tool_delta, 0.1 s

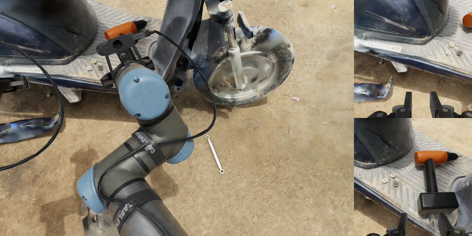R -150 481 372, -32 65 69, 90 -2 44, 42. L -422 463 308, -10 79 60, 98 0 18, 25. Camera 1008, 0 91 41, 100 0 0

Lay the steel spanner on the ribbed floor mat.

R493488440501508501494 L500500500500500500501
